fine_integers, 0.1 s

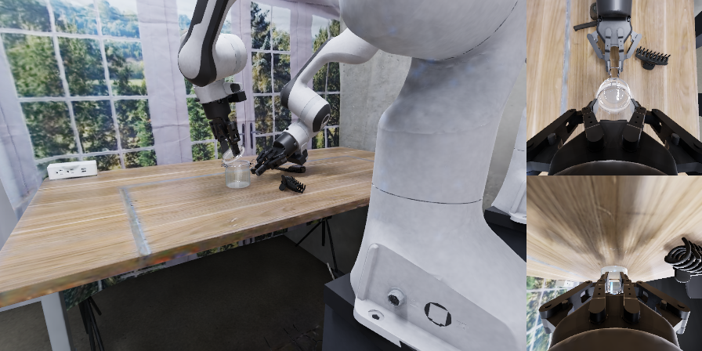R 597 105 43, -1 84 -54, -100 -2 -1, 23. L 596 206 117, 0 -30 -95, -100 -1 1, 62. Camera -155 570 250, 81 -52 -25, -54 -84 0
59664,10513,4275,-16277,15979,8888,2250,59623,20561,11682,20685,-20396,3114,6155

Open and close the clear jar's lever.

59680,10302,4047,-16134,16084,8957,1208,59759,21417,12561,19002,-18967,5511,4953
